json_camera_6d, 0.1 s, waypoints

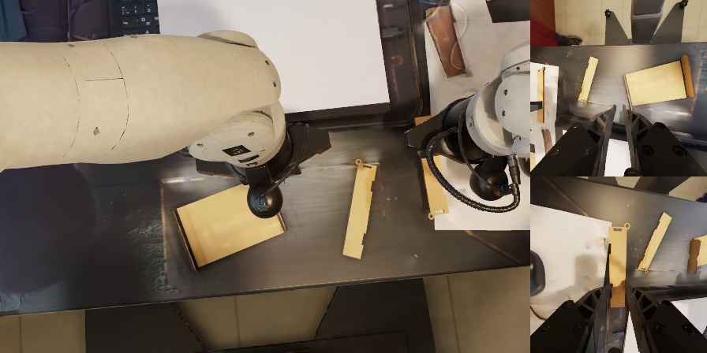R 211 -35 906, -19 13 97, -97 12 -21, 25. L 18 1 873, 21 27 94, -97 19 16, 16. Camera 951, 0 -20 -98
{"right": {"position": [0.211, -0.035, 0.906], "rotation": [0.142, 0.984, -0.106, -0.971, 0.118, -0.210], "gripper": 0.025}, "left": {"position": [0.018, 0.001, 0.873], "rotation": [0.140, 0.943, -0.302, -0.968, 0.195, 0.159], "gripper": 0.016}}

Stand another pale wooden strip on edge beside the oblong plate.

{"right": {"position": [0.131, -0.061, 0.879], "rotation": [-0.150, 0.984, -0.096, -0.853, -0.178, -0.491], "gripper": 0.000}, "left": {"position": [0.008, -0.061, 0.825], "rotation": [-0.222, 0.938, -0.265, -0.790, -0.014, 0.613], "gripper": 0.021}}
